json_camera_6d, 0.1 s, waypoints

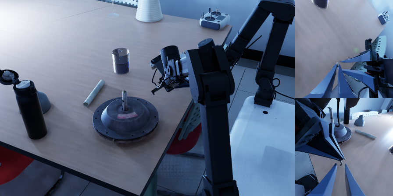R 112 -53 1178, -85 52 -7, -41 -56 72, 19. L 90 -55 1153, 0 13 99, 84 -53 7, 5. Camera 734, 0 -80 -60
{"right": {"position": [0.112, -0.053, 1.178], "rotation": [-0.333, -0.642, -0.690, -0.408, -0.562, 0.720], "gripper": 0.019}, "left": {"position": [0.090, -0.055, 1.153], "rotation": [-0.539, -0.835, 0.110, 0.842, -0.534, 0.073], "gripper": 0.005}}

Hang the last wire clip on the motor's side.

{"right": {"position": [0.112, -0.054, 1.181], "rotation": [-0.345, -0.639, -0.687, -0.392, -0.567, 0.724], "gripper": 0.019}, "left": {"position": [0.093, -0.064, 1.151], "rotation": [-0.538, -0.839, 0.082, 0.843, -0.537, 0.043], "gripper": 0.000}}
